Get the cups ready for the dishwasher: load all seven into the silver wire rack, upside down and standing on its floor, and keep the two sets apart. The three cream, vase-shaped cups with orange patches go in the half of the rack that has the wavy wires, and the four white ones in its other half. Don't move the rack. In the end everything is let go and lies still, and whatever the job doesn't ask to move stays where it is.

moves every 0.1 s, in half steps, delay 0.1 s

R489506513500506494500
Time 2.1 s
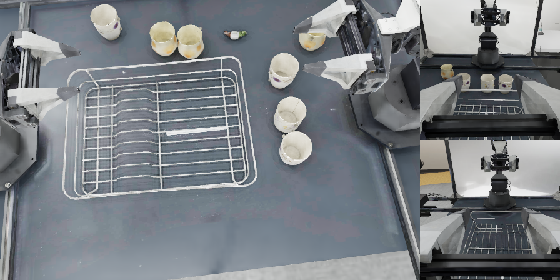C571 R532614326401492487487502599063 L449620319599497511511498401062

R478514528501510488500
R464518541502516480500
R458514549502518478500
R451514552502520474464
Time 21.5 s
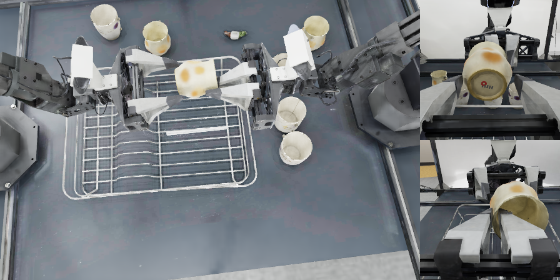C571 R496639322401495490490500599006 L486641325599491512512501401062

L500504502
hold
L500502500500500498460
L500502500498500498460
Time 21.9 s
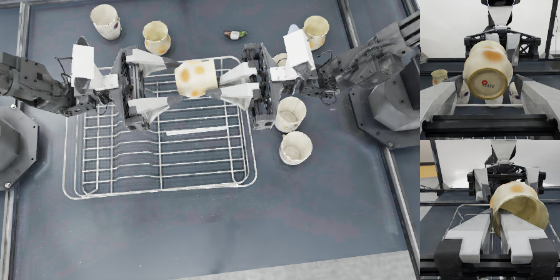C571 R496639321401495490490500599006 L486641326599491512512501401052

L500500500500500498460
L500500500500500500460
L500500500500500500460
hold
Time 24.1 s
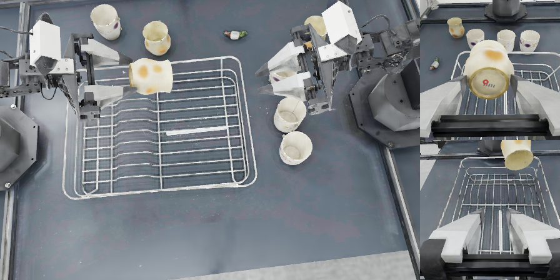C571 R521639326408537488488502599026 L462642329591538519518506402052

R546504528504508456500 L448498520494492544490
R544504530506508456500 L450498520492490544490
R542504532504508456500 L450498520490490543490
R538510531504510454500 L450502518490490543490
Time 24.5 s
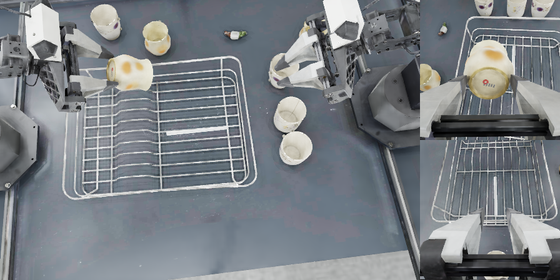C571 R530640330420560492492502600026 L452643332576561521521508403052

R536518531502510454500 L450506520491490541490
R532530527502508454500 L452512520489490541490
R528538524502510454500 L454516520489490541490
R522544520502508454500 L456524518486490543490
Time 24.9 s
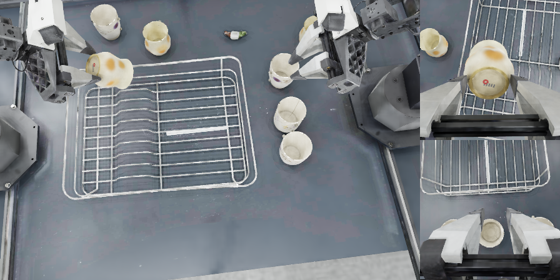C571 R536645334439579496497502600026 L443644336557580521525508403052

R519550516502506454500 L459532515486492543490
R515554515502506454500 L463538515484492543490
R513554515502506454500 L467546513484492543490
R511558513502506454500 L471552512482494543490
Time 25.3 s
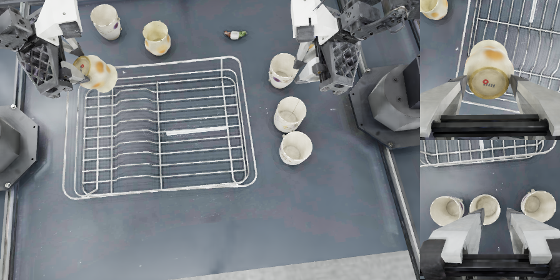C571 R540653336463593498498501600026 L436651338533593515527506404052

R509560511502506456500 L473558508482496543490
R507560511502504458500 L479560508483496539490
R505554508501504464500 L485556507483498533490
R503544508500504472500 L490548505486498527490
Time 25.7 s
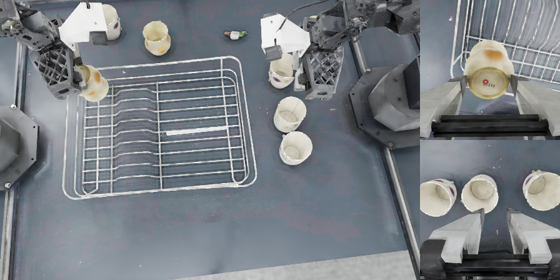C571 R541664336487599499499501600026 L432661339511599506527503404052

R501526506501504484500 L494528503493498517490
R500522506501504490500 L496522502495500510490
R500522504501502492500 L498522502498500506490
R500524504500502494500 L498524502498498506490
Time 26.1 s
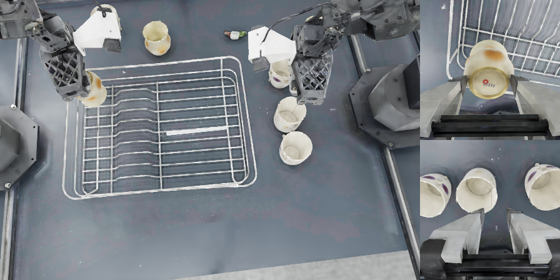C571 R542668337495600500500500600026 L431665339504600502527501404052

R500522504500502494500 L496524500498498506490
R504522504500502494500 L492526499497498508490
R506522504500504494500 L490526497495498508490
R508522505500504494500 L490526497495498508490
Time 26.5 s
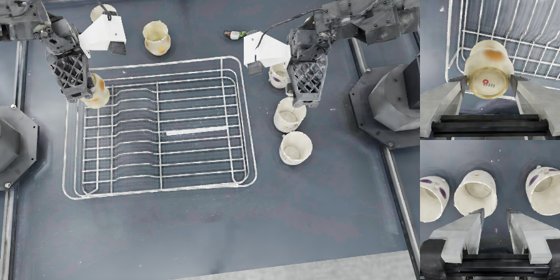C571 R541671337497600500500500600026 L432668339502600501527501404052

R510524505501502492500 L490524497497498508490
R510518503500502494500 L490518497498498506490
R512514503 L490514497
R512510503 L490510497
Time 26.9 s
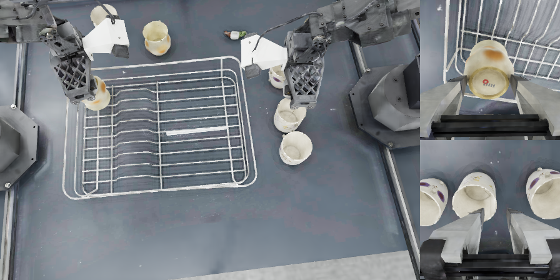C571 R540673337498600500500500600026 L432670339501600501527501404052

R510508505 L490510497
R510508505 L490508497
R510508503 L490508497
R510508503 L492506497
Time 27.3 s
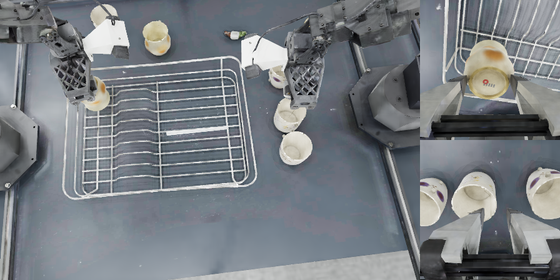C571 R541673337498600500500500600026 L431671339500600500527500404052

R506504502 L494504498
R504502502
hold
hold
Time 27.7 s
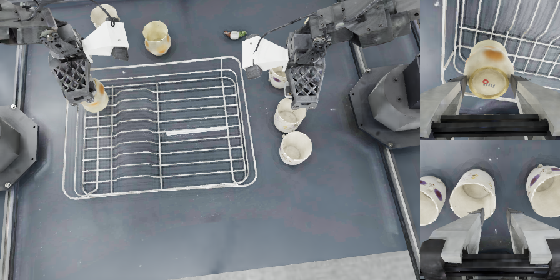C571 R542674337499600500501500600026 L430671339499600500528500404052

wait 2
R500518500498502498500 L502512502502500498490
R498534500498504500500 L500526504
R498544500 L500534504502500496490
R498546500 L500536504
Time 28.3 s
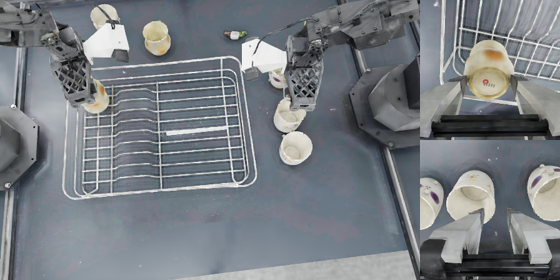C571 R542678338500600500502500600026 L430675339500600501528501404052

R498540498 L502530502
R498534500 L500526500
R498522500 L502518500
R498516500 L502514500
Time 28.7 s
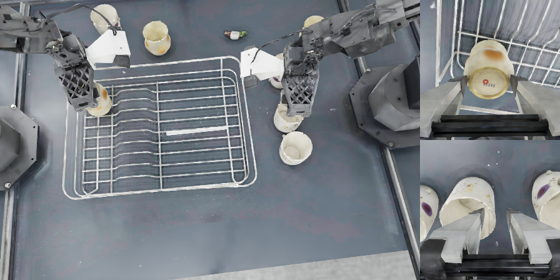C571 R542685338500600500502500600026 L430679339501600501528501404052

R498508500 L500510500
L500508500
L498508500
L498508500
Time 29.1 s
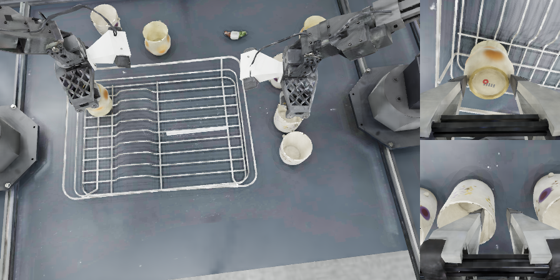C571 R542686338500600500503500600026 L430679339501600501528501404052

L500506500
L500506500
R500500500500502500474 L498508500500500500514
R500500500500502500474 L498508500500500500511
R500500500500502500488 L500506500500502500510
hold
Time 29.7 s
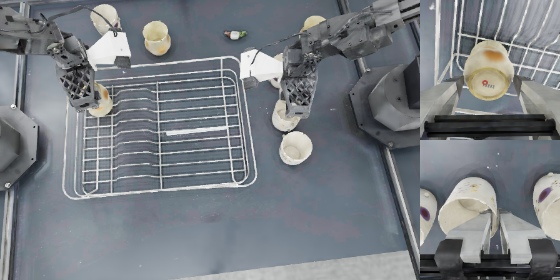C571 R542686338500600500503500600005 L430680339501600501528501404061

hold
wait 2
R500480500 L500480498
R500458500 L500458498
R494428498 L506428500505500490500
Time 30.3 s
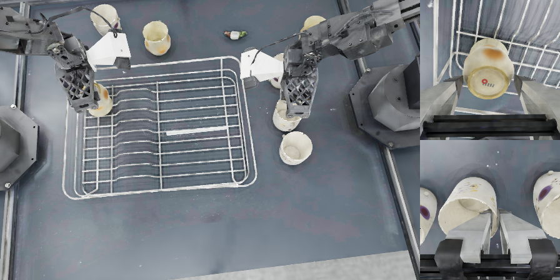C571 R543684338502600500504500600005 L429678339499600500528500404061

R486406499502498504497 L514410501510498479500
R480396496502498520497 L520402500515498467500
R478394496501496534497 L522402496515500459500
R474402494502496544497 L529408492516500455500
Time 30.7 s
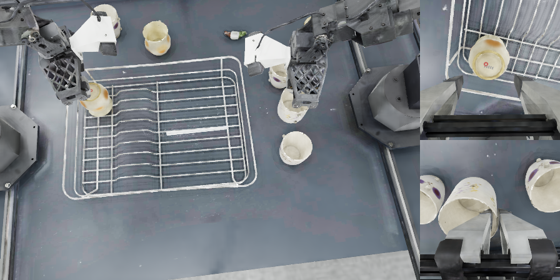C571 R542669338495600500504500600005 L430664339514599507529503404061

R475410492502494548497 L531414489516502453500
R475420490502492548497 L534424483516506453500
R477430490502494548497 L534434477514506455500
R477438490502494546497 L538446473512508455500
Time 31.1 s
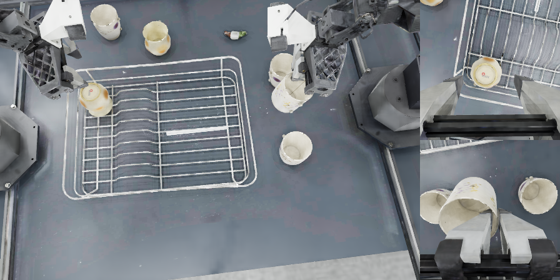C571 R539656338467594501503500600005 L436651337540590516528505404061

R475440488500492546497 L543452469510510457500
R469444487500492544497 L549464466508512456500
R465448485500492544497 L553472464508514454500
R457458482500492546497 L553484462508514454500
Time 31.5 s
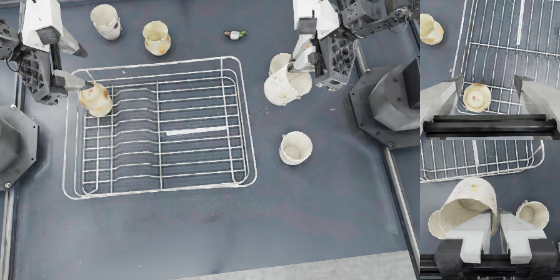C571 R534646337443582501501500600005 L443644332563575518522505403061

R452464480500492546497 L555490462506512454500
R446476479500490546497 L557496461504512456500
R444486479500490546497 L557498463504512454500
R442494479498492546497 L561500465504510454500
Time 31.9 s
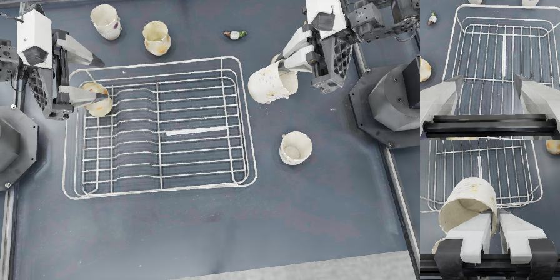C571 R526642335423563499498499600005 L452644325583555515515503401061

R440496477498492546497 L563500465502510454500
R440498477498492546497 L567500467502508454500
R440496477498492546497 L571498468504508454500
R438494479496492546497 L576498474504504454500
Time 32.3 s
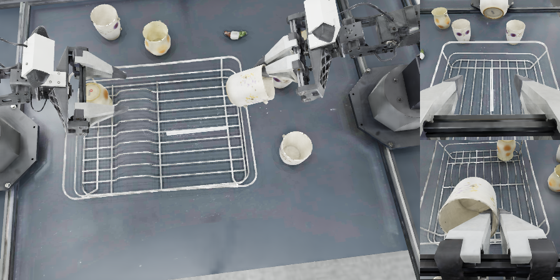C571 R516643333409541496495499600005 L464644320595530511511502401061

R437492481494494544497 L576496480504502456500
R457492484497494532497 L553494486503502468500
R461490487498496528497 L547490492502500474500
R461492489498496528497 L548486496500500478500
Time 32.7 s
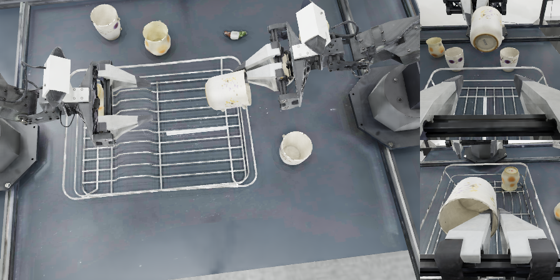C571 R507643331403522493493500600005 L473646318599512511510503401061

R459492489496496526497 L549484494500500478500
R469488489498496522497 L539486495500500482500
R471484490499498518497 L524484496499500488500
R471480492499498518497 L512484495499500492500
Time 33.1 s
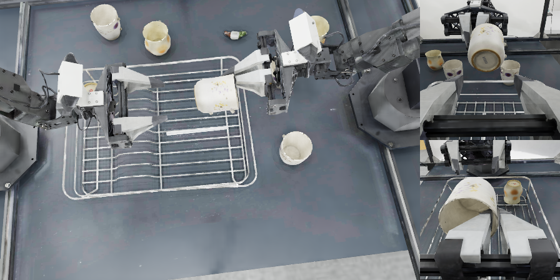C571 R503645330401512492492500600005 L479646318599504511511502401061

R471478492499498516497 L508484495499500494500
R475478492499498516497 L508484497
R475478492499498516497 L508486495
R475478492499498516497 L508486497
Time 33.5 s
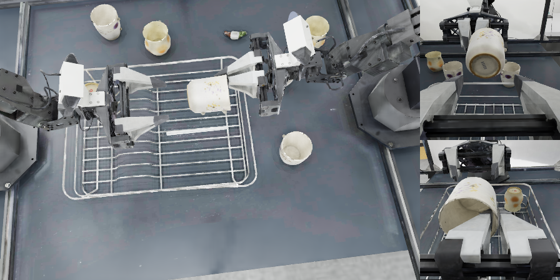C571 R499645330401506492492501600005 L479645318599503512512502401061

R477478492499498514497 L504490496
R483478493501498510497 L502492496
R489478493501498508497 L500496498
R491480493501498506497
